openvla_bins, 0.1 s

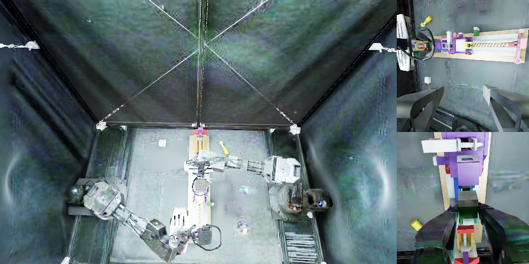R 9 189 1079, -3 45 89, -100 -1 -3, 22. L -59 332 859, 13 -6 99, -1 100 6, 56. Camera 1216, 2 -45 -89

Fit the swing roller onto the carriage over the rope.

127 129 128 128 128 128 0 128 128 128 128 128 128 241
